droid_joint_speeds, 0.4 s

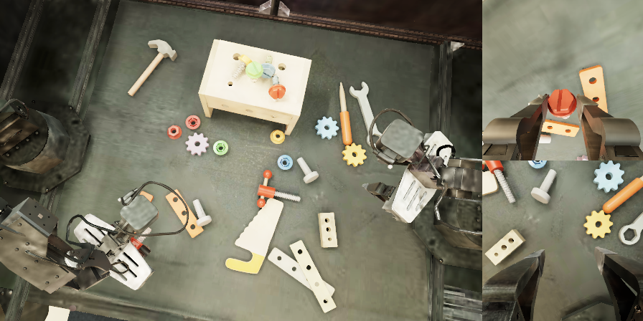R joints -2 -38 56 -11 49 29, 38 -236 127, 17 38 -91, 91 -42 -1, 55. L joints -39 3 33 15 54 -108, -166 195 49, 17 -12 -98, 50 87 -2, 31. Camera -104 -7 695, 21 4 -98, 17 -99 0

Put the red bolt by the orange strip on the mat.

[0.00, 0.00, 0.00, 0.00, 0.00, 0.00, 0.00, 0.10, 0.58, -0.83, -0.03, 0.20, 0.15, 1.00]
